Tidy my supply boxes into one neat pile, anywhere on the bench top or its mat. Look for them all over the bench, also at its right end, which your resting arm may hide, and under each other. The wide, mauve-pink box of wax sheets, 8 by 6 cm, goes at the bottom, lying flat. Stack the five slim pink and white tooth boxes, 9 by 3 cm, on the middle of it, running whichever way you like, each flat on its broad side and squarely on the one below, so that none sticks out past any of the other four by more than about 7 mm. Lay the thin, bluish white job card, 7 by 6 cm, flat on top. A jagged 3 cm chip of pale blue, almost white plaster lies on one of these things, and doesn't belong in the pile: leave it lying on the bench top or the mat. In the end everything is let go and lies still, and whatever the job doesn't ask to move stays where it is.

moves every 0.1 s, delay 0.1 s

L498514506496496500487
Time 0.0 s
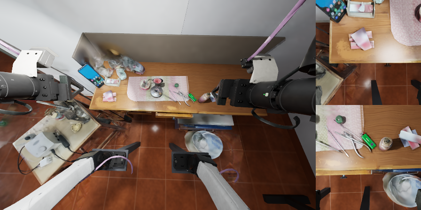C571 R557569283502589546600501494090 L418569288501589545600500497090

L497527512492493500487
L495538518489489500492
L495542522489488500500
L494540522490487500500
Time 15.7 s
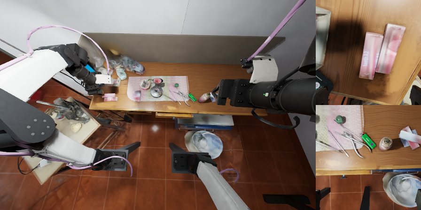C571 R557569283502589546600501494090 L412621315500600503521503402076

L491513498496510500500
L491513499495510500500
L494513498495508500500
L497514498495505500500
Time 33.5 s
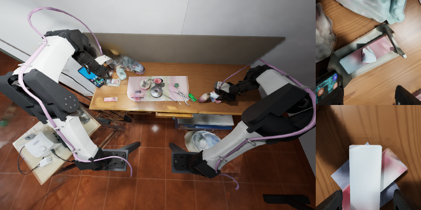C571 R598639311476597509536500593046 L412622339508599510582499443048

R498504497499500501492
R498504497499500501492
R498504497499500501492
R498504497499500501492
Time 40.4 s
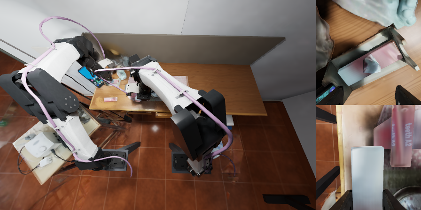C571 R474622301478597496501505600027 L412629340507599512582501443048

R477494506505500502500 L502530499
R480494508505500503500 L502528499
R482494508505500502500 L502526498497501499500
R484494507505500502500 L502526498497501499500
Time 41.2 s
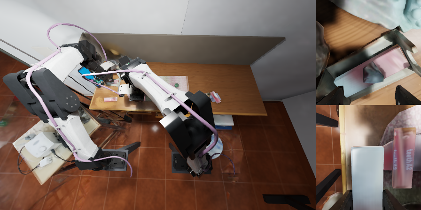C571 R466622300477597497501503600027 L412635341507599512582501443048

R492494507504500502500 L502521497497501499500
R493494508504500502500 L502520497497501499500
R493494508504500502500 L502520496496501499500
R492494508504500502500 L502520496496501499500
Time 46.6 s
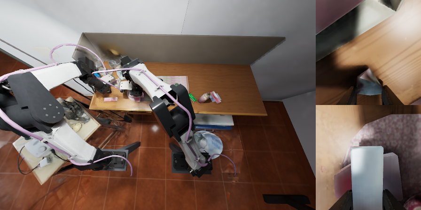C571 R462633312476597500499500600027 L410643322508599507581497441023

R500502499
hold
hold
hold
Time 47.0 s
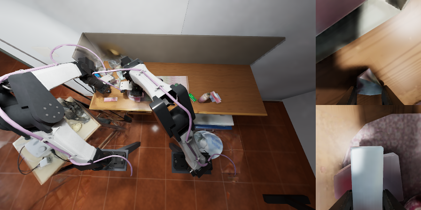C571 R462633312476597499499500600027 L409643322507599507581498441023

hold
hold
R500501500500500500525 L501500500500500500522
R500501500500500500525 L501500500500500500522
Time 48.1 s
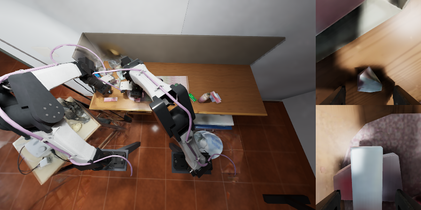C571 R462633312476597499499500600051 L409643322507600507581498441044

R519458500500508500500 L501472506499514502500
R528454499500510499500 L501473507498517503500
R539453500502512500500 L502478505497518503500
R546458500503513500500 L505484503495518503500
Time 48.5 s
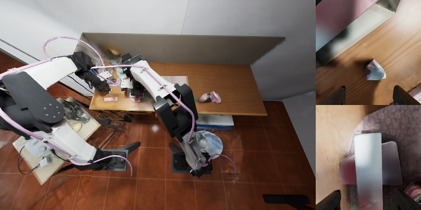C571 R466628312477597499504502600051 L408636324506600507574500433044

R550468498502513499500 L508489502494519503500
R536475503503510499500 L507492500494515503500
R535479504504509499500 L506491501495515503500
R537479503505509499500 L506490503496516503500
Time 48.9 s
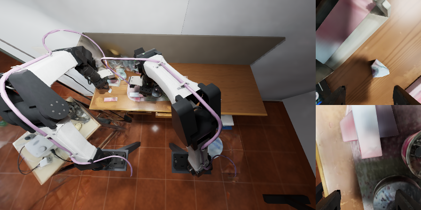C571 R480622311478598499515504599051 L409633327503600503563500422044

R544477501505511499500 L506489506496518503500
R537475505506509500500 L506491504497515503500
R536475507506509500500 L507492503496515503500
R537478505506509500500 L506492503496516503500
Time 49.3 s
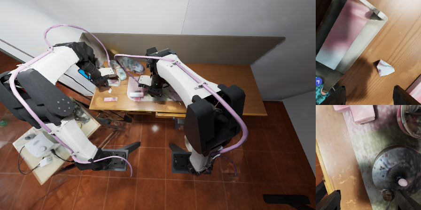C571 R492621310479598500524505597051 L410630329500600501551501414044

R544480502504510499500 L506491507496517503500
R537480502505509499500 L506493505496514503500
R537479503505508499500 L507493504496515503500
R538480501505508498500 L507493503496516503500
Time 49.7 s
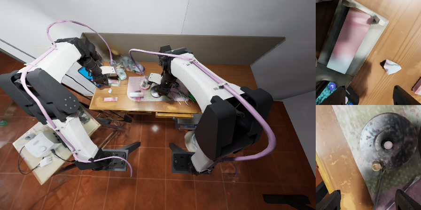C571 R503619311480598502534505594051 L410629333497600500538501408044

R544480500505509498500 L507492506496518504500
R538480502505507498500 L506493504497514503500
R539480502505507498500 L506493503497515503500
R539480500504507498500 L506493502496516503500
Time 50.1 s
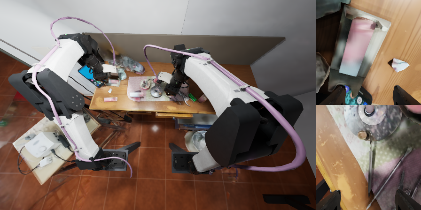C571 R515617311481598505543504590051 L412627336494600499525501403044

R545481497503508498500 L506491506497518504500
R538482497503507498500 L506493505497514503500
R538482496503507497500 L507494503496515504500
R538482495502507497500 L507494503496516504500
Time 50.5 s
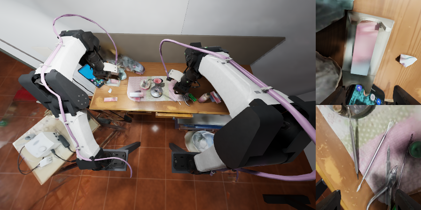C571 R527616311481598508551503586051 L412625339490600500511501401044

R544482494502508497500 L507493505497517504500
R539482494502507497500 L507494501497514503500
R539482494502506497500 L505495498497510502500
R539481493501506497500 L503497495497506501500
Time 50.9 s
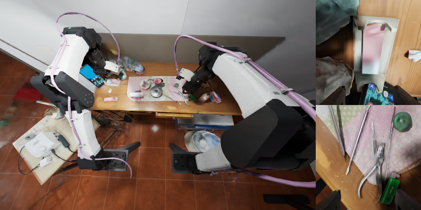C571 R539615311483598509559503581051 L414624342487599502497501400044

R544480493501507497500 L503498496497504501500
R537480496502507497500 L503498497498502501500
R538479498503507497500 L503498497
R538480497502506497500 L503499497
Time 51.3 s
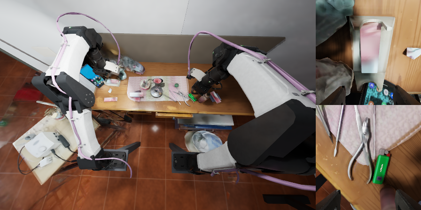C571 R551614310484598509565504576051 L414624342487599501494500400044

R544480497501508497500 L503499498
R538483497501507497500 L502499499
R537488496499507497500
R537491495498506497500
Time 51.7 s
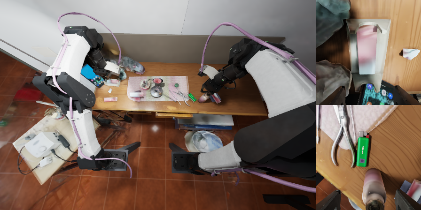C571 R563610310486598513572501569051 L415624341486599499493498400044

R543491495498508497500
R538490495498507497500
R538490494498507498500
R538490494498507498500
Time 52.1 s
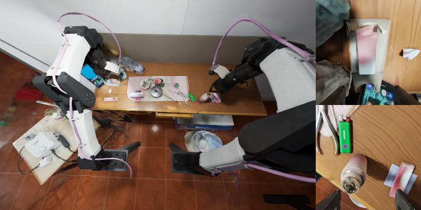C571 R575609310488598513578501563051 L415624341486599499493498400044

R543490494498508498500
R536491493498507498500
R534500493497507498500
R532508493497507498500
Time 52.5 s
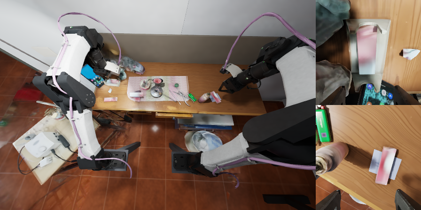C571 R588608310490598514583500556051 L415624341486599499493498400044

R536514493497508498500
R531510494498507498500
R523510498500506497500
R513510502501505496500
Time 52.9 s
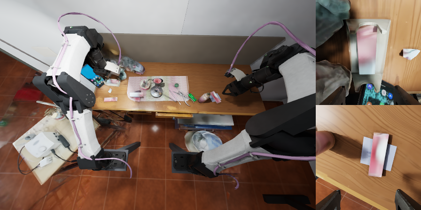C571 R596614308489599511587504549051 L415624341486599499493498400044

R508513502501505496500
R506516500499505497500
R506512500500505497500
R507508502500505497500
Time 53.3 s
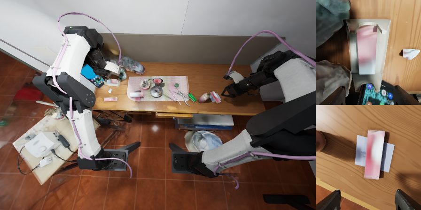C571 R597619308491599511588503547051 L415624341486599499493498400044

R506508501500505497500
R506507500500504497500
R505508499499504498500
R505507499499504498500
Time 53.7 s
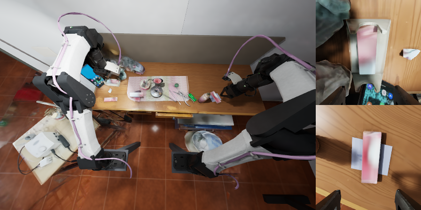C571 R598622308492599512590502544051 L415624341486599499493499400044

R505504500499503498500
R504503499499503498500
R503502498499502498500
R503500498499502498500
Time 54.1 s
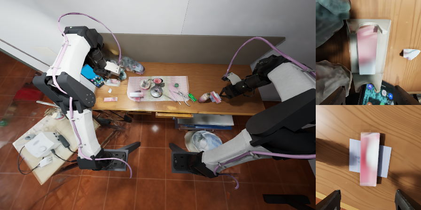C571 R598624309492599513590502543051 L415624341486599499493499400044

R503499498
R503498498
R502498499
R502498499
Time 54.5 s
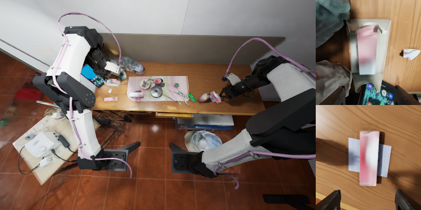C571 R599624308493599512591501542051 L415624341486599499493498400044

R501498499
R501497500
R500497500
R500497500
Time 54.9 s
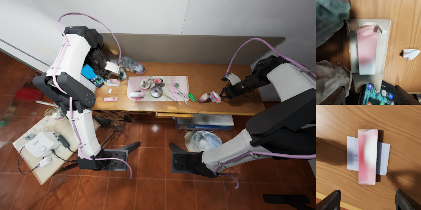C571 R599624308494599511591501541051 L415624341486599499493498400044

R500497500
R500498500
R499498500
R499498500
R499498500
R500498500
R500498500
R500498500
R499498500
R500498500
R500498500
R500498500
R500498500
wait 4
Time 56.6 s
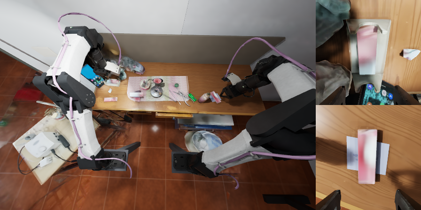C571 R599624308494599512591500541051 L415624341486599499493498400044

hold
R498513502 L498511501
R497526505500501500500 L495522502
R497536507500502500500 L494528503501501500500
R499537510 L492521508504501500500
R500535512 L492513512506501500500
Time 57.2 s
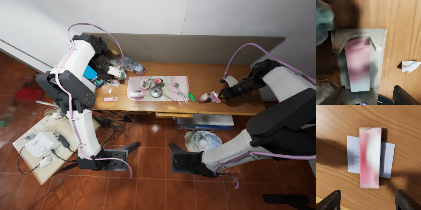C571 R598629307494599512592501540051 L415633339487599494493493400044

R499536511 L493506514507501500500
R499535507 L494505511506501500500
R499532504 L494506507504501500500
R499529503 L494505505503501500500
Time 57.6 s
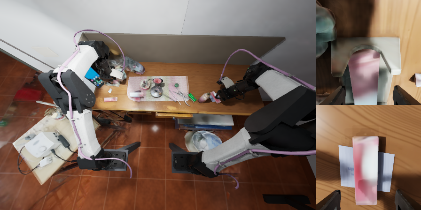C571 R599634309495599513592499539051 L415639340486599497492496400044

R499527503 L494502506503500500500
R498527503 L494503505503500500500
R498527502497501501500 L494504504
R497527501497501502500 L494506503
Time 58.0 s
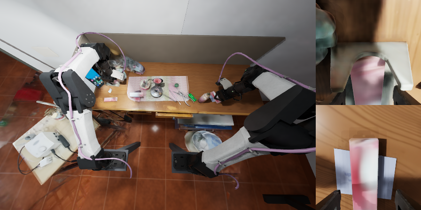C571 R599638310495599514592499539051 L415641341486599498492497400044

R497525500497500502500 L494502503
R497522500497500502500 L494500503
R497519500 L494499502
R497518500 L494499502
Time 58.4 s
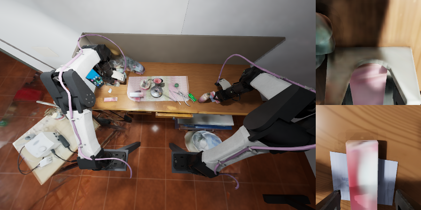C571 R599640310495599513592499538051 L415643341486599498492497400044

R497518500 L494499502
R497518500 L494498502
R497515500 L494499502
R497508501 L496499501
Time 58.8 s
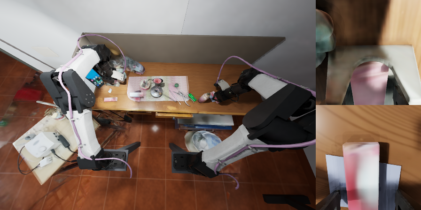C571 R599643310494599512592500538051 L414643342486599499492498400044

R498504501
R498504501 L502499500
R498504500 L502498500
R498504500 L502498500
R498504500 L501499499
R498504500 L501499499
R498504500
R498504500
R498504500499499500495 L500499499500500500495
R498504500499499500495 L500499499500500500495
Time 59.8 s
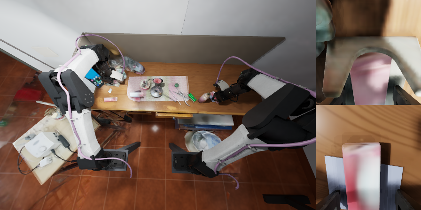C571 R599643310494599512592501538051 L413643342486599499492498400044

R498504500499499500492 L500499500500500500492
R498504500499499500492 L500499500500500500492
R498504500499499500492 L500499501500500500492
R498504499499500500492 L500499501500500500492
